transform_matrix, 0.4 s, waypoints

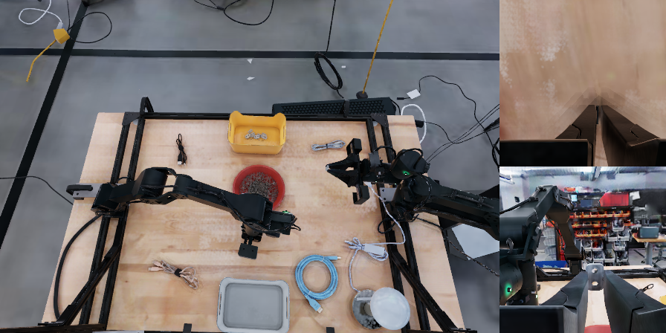R 51 -203 237, 1 99 14, 100 -1 -1, 8. L -75 4 13, 0 -1 -100, -98 19 0, 1. Camera -311 7 1015, 43 1 -91, 2 -100 0
right matrix: 0.005 1.000 0.013 0.051 -0.138 -0.012 0.990 -0.203 0.990 -0.007 0.138 0.237; gripper: 0.008
left matrix: -0.188 -0.982 -0.003 -0.075 -0.982 0.188 -0.012 0.004 0.013 0.001 -1.000 0.013; gripper: 0.001

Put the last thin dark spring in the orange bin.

right matrix: 0.005 1.000 0.011 0.051 -0.138 -0.011 0.990 -0.203 0.990 -0.007 0.138 0.237; gripper: 0.000
left matrix: -0.085 -0.995 -0.062 -0.031 -0.902 0.103 -0.420 -0.036 0.424 0.020 -0.906 0.130; gripper: 0.000
